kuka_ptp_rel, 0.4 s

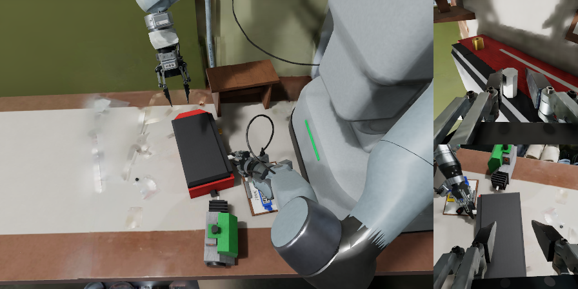R joints -1 41 -44 85 22 -14 -70, 456 -100 334, -12 57 -82, 98 20 0, 49. L joints 11 -59 103 -89 36 29 -14, 291 -37 79, 38 -69 -62, -11 63 -77, 29. Camera 379 439 911, -3 -54 -84, -100 8 -1

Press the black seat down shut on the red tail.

R: GRIP(49.5)
L: PTP_REL {A1 -1.21, A2 5.29, A3 0.05, A4 -5.79, A5 3.34, A6 0.58, A7 1.57}
L: GRIP(46.0)
